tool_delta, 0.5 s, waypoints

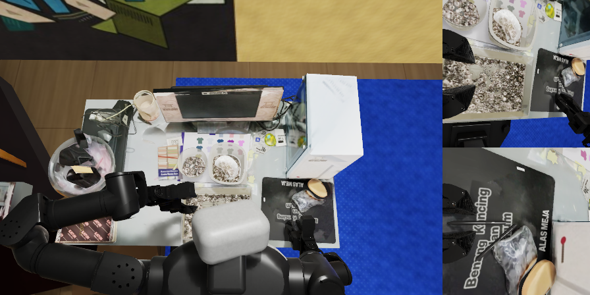R 303 1361 132, -2 82 57, 100 0 5, 24. L -97 1159 186, 52 85 6, 11 0 -99, 33. Camera 1381, 0 95 32, 100 0 0

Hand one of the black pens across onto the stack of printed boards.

R497500505500501500476 L500500500500500500499
